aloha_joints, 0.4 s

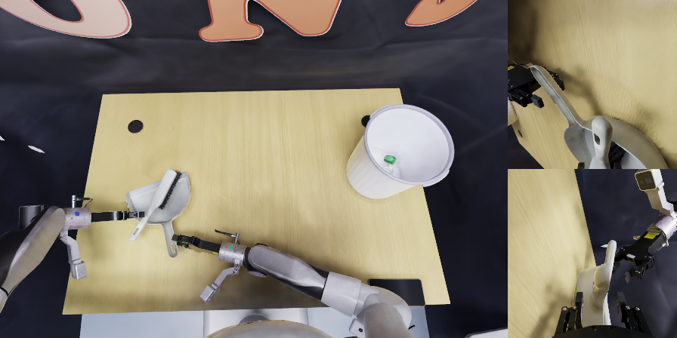R joints 22 16 -73 -83 -57 -10 -7, 296 229 67, 25 96 -11, 18 7 98, 43. L joints -92 78 123 -78 84 -43 44, 375 361 98, 19 -68 -71, 15 74 -66, 38. Camera 187 4 982, 35 -1 -94, -3 -100 0
[-1.607, 1.368, 2.152, -1.354, 1.462, -0.757, 0.765, 0.54, 0.391, 0.282, -1.265, -1.451, -1.003, -0.177, -0.121, 0.62]

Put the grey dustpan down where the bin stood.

[-1.648, 1.450, 2.135, -1.390, 1.518, -0.747, 0.817, 0.54, 0.381, 0.336, -1.255, -1.515, -0.991, -0.177, -0.107, 0.63]
